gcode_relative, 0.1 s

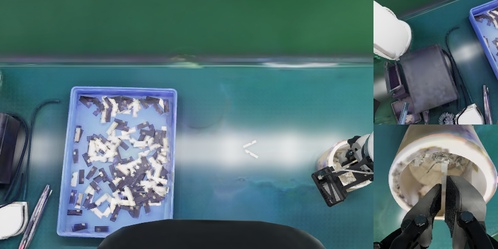R 334 -346 103, 2 2 -100, 89 45 3, 3. L 354 449 293, 76 -31 -57, -37 -93 2, 120. Camera 181 0 984, 26 0 -97, 0 -100 0

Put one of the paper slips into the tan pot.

T1 G91 G1 X1.0 Y0.8 Z-12.5 A0.0 B0.0 C0.0 S0.0
